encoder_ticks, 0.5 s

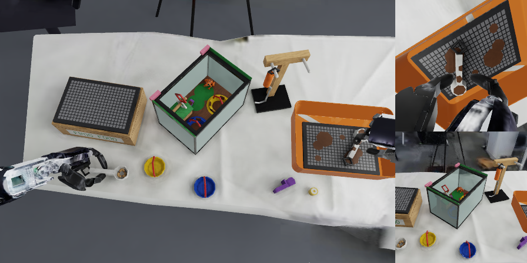R joints -67 -60 93 -47 50 -39 -26, 428 -395 66, 14 13 -98, 45 88 18, 26, tips 20 2 148, 13 50 146, 0 30 93, -13 21 91, -33 33 92. L joints -72 82 -108 -102 43 6 -2, 294 232 43, 2 -81 -58, 100 3 -1, 8, tips 18 19 146, 29 54 135, 28 31 78, 40 30 74, 52 31 72. Camera 143 -19 770, 37 5 -93, 12 -99 0
1290,1363,3102,1518,2612,1602,1753,26,20,2,148,13,50,146,0,30,93,-13,21,91,-33,33,92,1230,2986,821,887,2542,2112,2020,8,18,19,146,29,54,135,28,31,78,40,30,74,52,31,72

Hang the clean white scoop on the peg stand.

1290,1363,3102,1518,2612,1602,1753,30,20,2,148,13,50,146,0,30,93,-13,21,91,-33,33,92,1209,2999,852,824,2603,2199,2061,0,18,19,146,29,54,135,28,31,78,40,30,74,52,31,72
